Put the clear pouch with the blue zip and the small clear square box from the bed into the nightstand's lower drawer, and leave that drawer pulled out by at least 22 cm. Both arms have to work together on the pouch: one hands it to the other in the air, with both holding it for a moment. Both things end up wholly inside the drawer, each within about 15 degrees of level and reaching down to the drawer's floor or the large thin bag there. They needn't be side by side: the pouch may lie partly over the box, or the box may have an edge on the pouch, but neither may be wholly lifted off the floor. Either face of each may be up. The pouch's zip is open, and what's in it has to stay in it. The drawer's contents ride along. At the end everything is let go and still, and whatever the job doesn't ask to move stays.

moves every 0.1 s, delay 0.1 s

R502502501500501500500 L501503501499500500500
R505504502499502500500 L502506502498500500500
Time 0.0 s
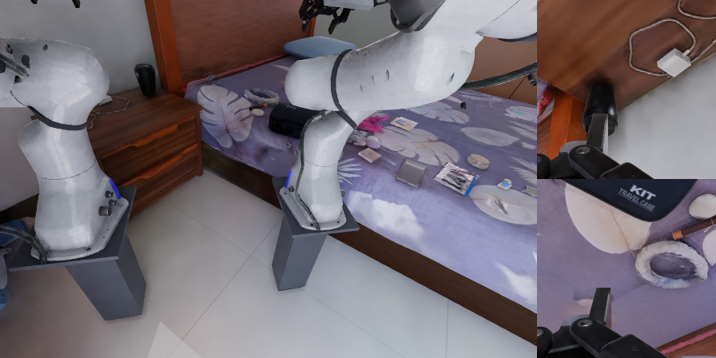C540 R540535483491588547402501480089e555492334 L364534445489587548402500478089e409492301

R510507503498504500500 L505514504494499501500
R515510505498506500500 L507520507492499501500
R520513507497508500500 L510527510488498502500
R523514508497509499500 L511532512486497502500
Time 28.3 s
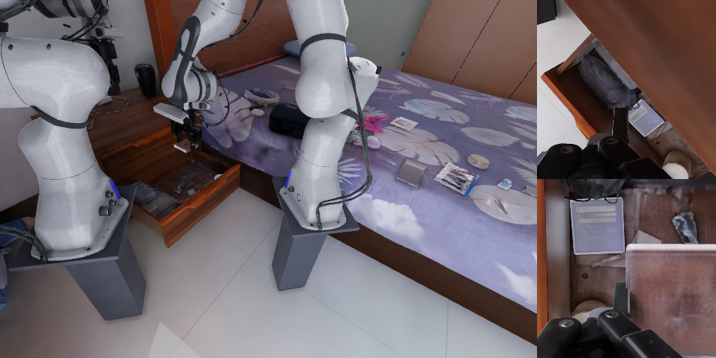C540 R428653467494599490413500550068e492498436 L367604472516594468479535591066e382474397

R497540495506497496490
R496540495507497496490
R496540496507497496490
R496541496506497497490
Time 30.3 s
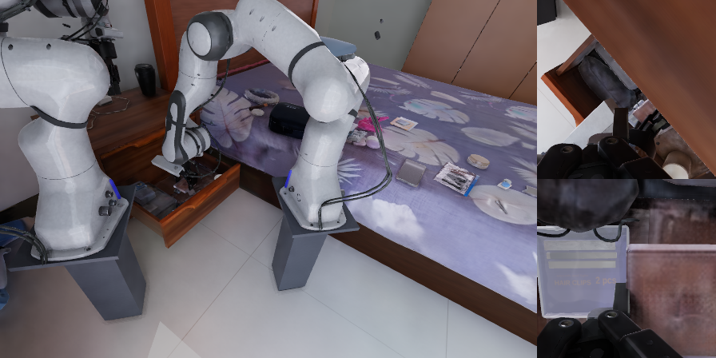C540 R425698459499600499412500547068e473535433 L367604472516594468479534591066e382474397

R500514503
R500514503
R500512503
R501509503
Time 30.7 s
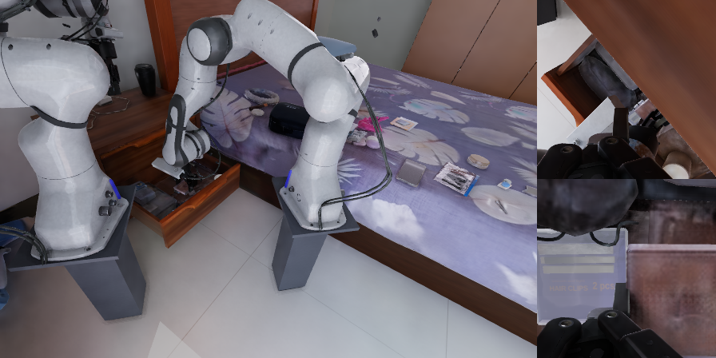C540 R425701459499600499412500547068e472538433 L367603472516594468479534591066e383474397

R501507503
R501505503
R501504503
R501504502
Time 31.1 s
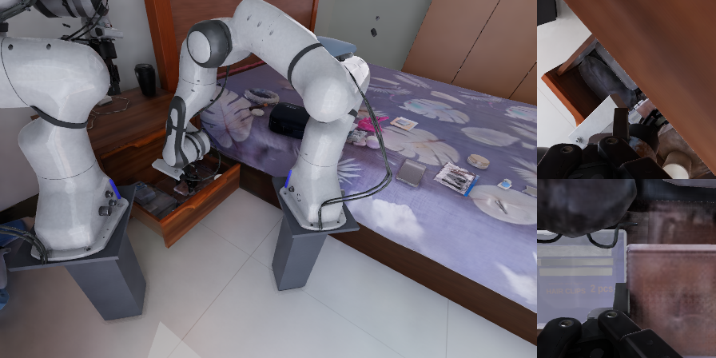C540 R425701459499600499412500547068e472539433 L367603472516594468479534591066e383473397

R502504502
R502503501
R501502501
hold
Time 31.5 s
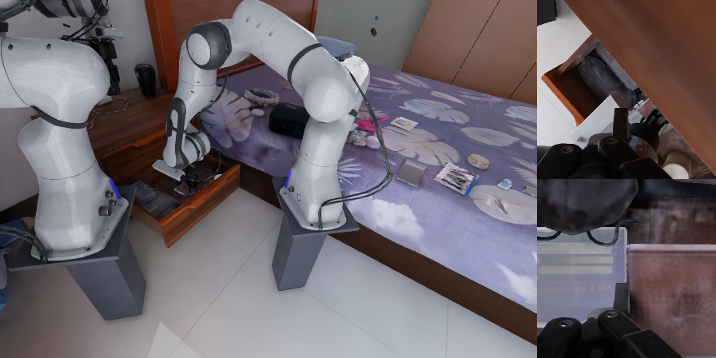C540 R425703459500600499412500547068e472540433 L367603472516594468479534591066e383473397

hold
hold
hold
hold
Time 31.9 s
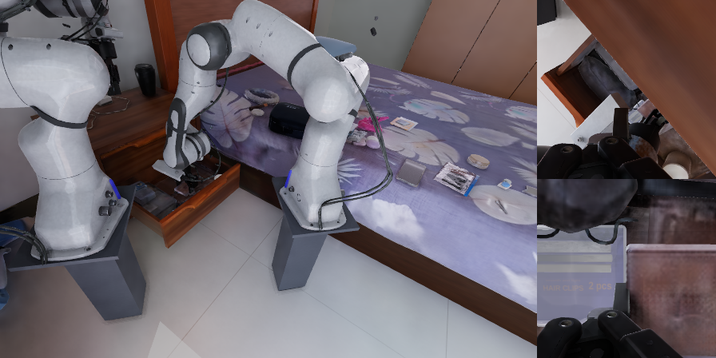C540 R425703460500600500411500546068e472541433 L367603472516594469479534592066e383473397

R500503499
R500506499
R500513499
R499518498
R498521498
R497521499
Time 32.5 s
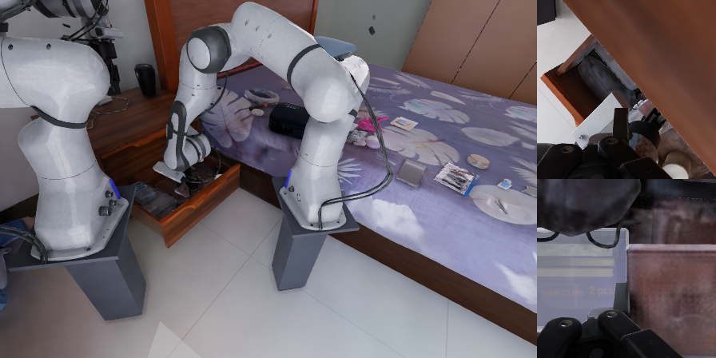C540 R425706459500600499411500546068e472543433 L367604472516594469479534592066e383473397

R497519499
R497516500
R497512501
R497510501
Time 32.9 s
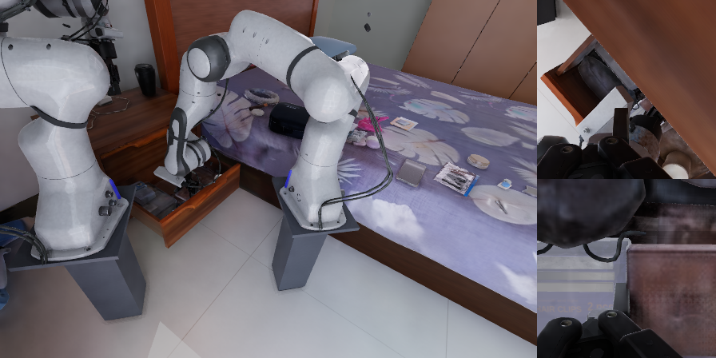C540 R425711459500600499411500546068e472548433 L367604472516594469479534592066e383473397

R498506501
R498504501
R499502500500500500514
R499501500500500500509
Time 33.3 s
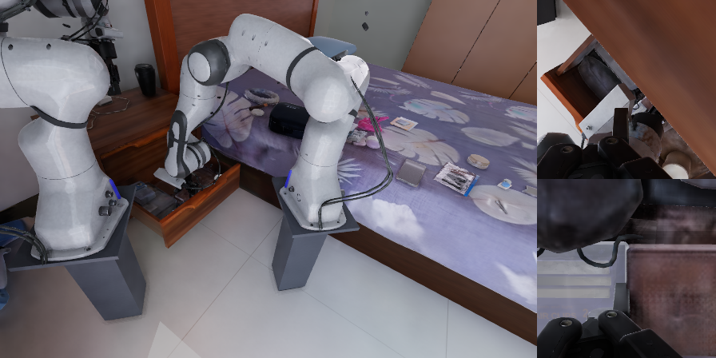C540 R425712459500600500411500546068e472550433 L367604472516594469479534592066e383473397

R499501500500500500509
hold
hold
hold
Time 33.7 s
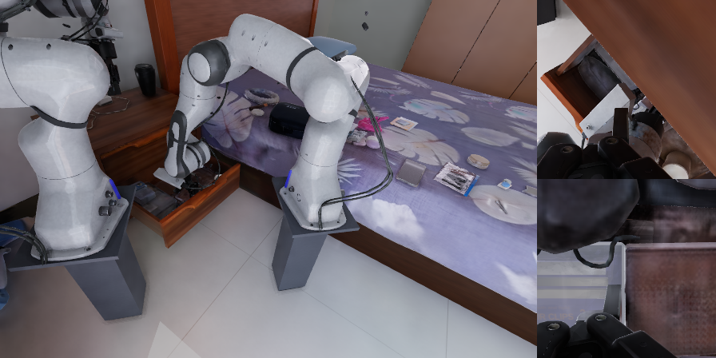C540 R425713459500600500411500546077e472549433 L367604472516594469479534592066e383473397

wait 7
R501495500
R501491500
R501477500
R501463500
R503442500
R507426499
R511413498
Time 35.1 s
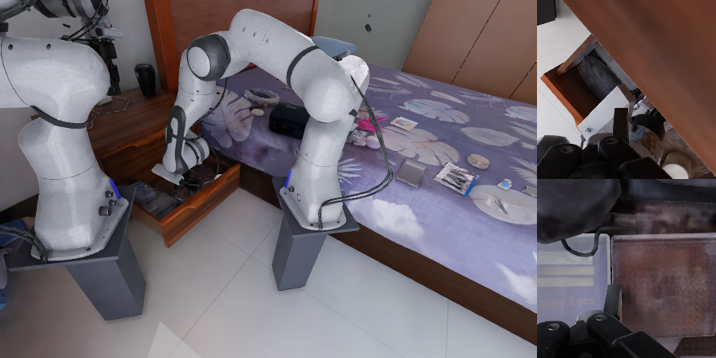C540 R422704461498600501411498546077e472542433 L367604472516594469479534592066e383473397

R514430495
R518427493498500497500
R520425492498499497500
R520418493498499497500
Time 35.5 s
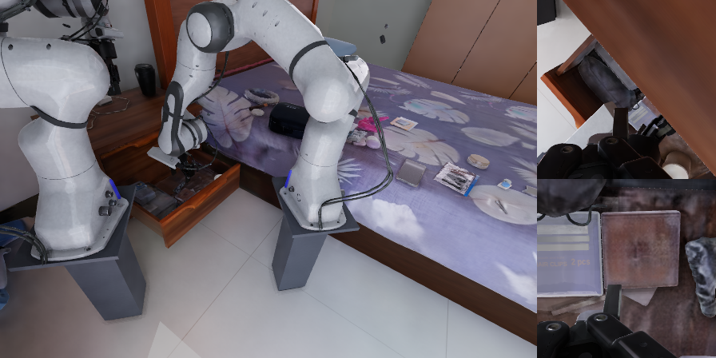C540 R421685463498600501412497547077e474525431 L367604472516594469479534592066e383473397

R520410494498499497500
R519430493498499498500
R520429493
R522428495
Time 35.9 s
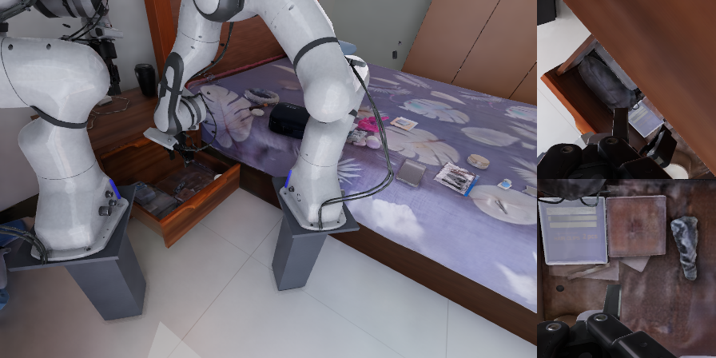C540 R422665464499600501412498548077e480508428 L367604472516594469479534592066e383473397

R523421499
R523414503499499498500
R524411505
R522433500499499499505
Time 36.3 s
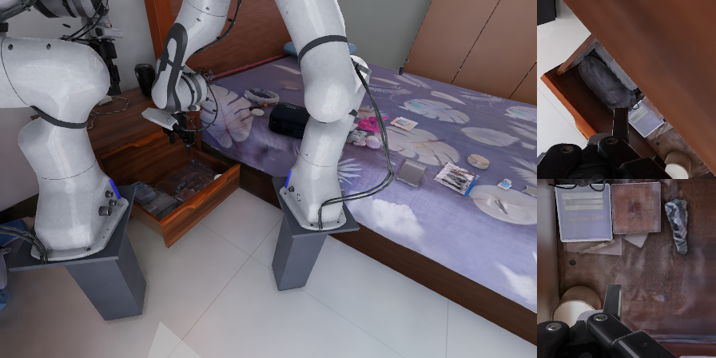C540 R424644468499600501413499550077e488495425 L367604472516594469479534592066e383473397

R523435500499499499505
R524435501
R524427505
R524419507499498499500
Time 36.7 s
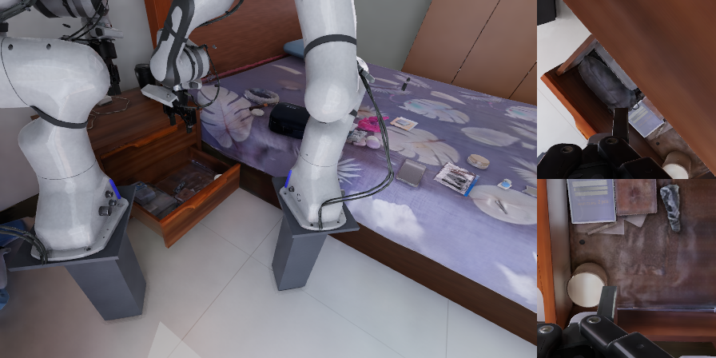C540 R426627470500600501414499551082e498483420 L367604472516594469479534592066e383473397

R525415508
R525415508499499500500
R526417509500499500505
R525419511500499499505
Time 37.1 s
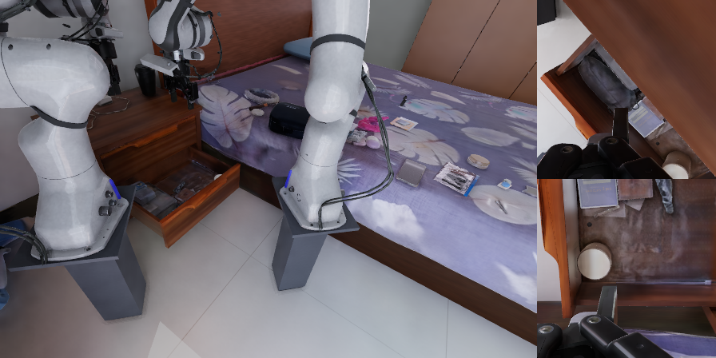C540 R429602474499600500415499553083e510474415 L367604472516594469479534592066e383473397

R524422512500498499505
R521425513
R518440511
R515454509501498499500
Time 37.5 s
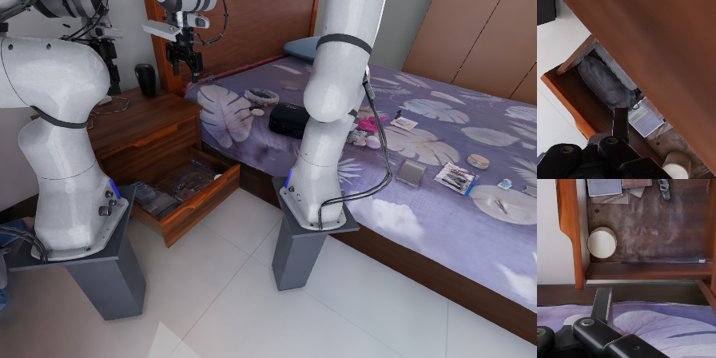C540 R433580478499600499416499554088e520469411 L367604472516594469479534592066e383473397

R513474505
R511487503
R510495502500497498500
R509497502500498498500
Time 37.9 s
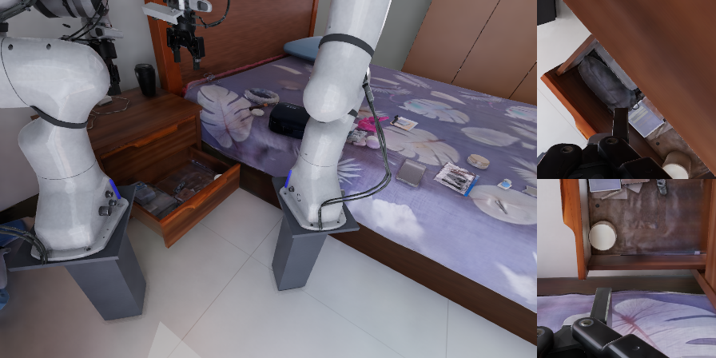C540 R434574479499600500416499554088e523468410 L367604472516594469479534592066e383473397

R509497503
R508497503
R507497503
R504497501
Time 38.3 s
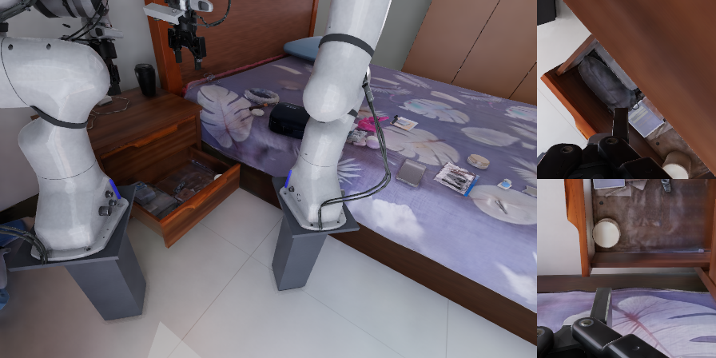C540 R435574480500600500416500554088e523468410 L367604472516594469479534592066e383473397

R502497499
R501498498
R500499498
hold
